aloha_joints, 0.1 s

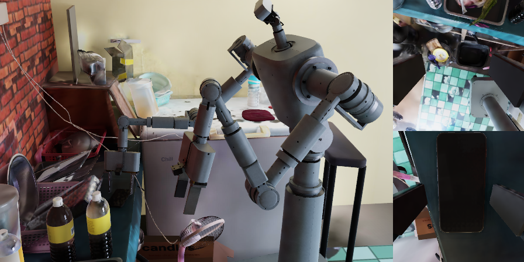R joints 159 -82 -87 -48 20 89 -72, 699 -314 35, 13 27 -95, 90 -44 0, 88. L joints -152 -89 102 -114 -9 139 -18, 602 413 358, 24 1 -97, 0 -100 -1, 88. Base. Head -29 49. Camera 868 1394 930, -27 -90 -34, -96 29 0
[-2.659, -1.549, 1.785, -1.998, -0.160, 2.429, -0.306, 1.00, 2.770, -1.424, -1.513, -0.845, 0.347, 1.557, -1.248, 1.00, 0.000, 0.000, 0.000, -0.507, 0.854]

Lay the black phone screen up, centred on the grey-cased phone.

[-2.659, -1.549, 1.785, -1.998, -0.160, 2.429, -0.306, 1.00, 2.774, -1.425, -1.513, -0.834, 0.346, 1.549, -1.250, 1.00, 0.000, 0.000, 0.000, -0.505, 0.855]
